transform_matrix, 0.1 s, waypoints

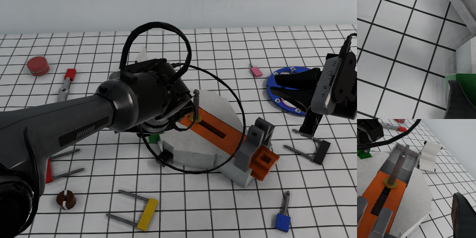R 412 -121 183, 55 79 -28, 81 -42 40, 15. L 415 109 86, 48 16 -86, 31 -95 0, 22. Camera 17 48 581, 64 1 -77, -1 -100 -2
right matrix: -0.201 0.812 0.548 0.412 0.448 -0.422 0.788 -0.121 0.871 0.404 -0.279 0.183; gripper: 0.015
left matrix: 0.819 0.314 0.479 0.415 0.271 -0.949 0.159 0.109 0.505 0.000 -0.863 0.086; gripper: 0.022

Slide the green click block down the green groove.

right matrix: -0.202 0.811 0.549 0.412 0.449 -0.422 0.788 -0.121 0.870 0.406 -0.279 0.183
left matrix: 0.817 0.316 0.483 0.416 0.275 -0.949 0.155 0.109 0.507 0.007 -0.862 0.076; gripper: 0.016
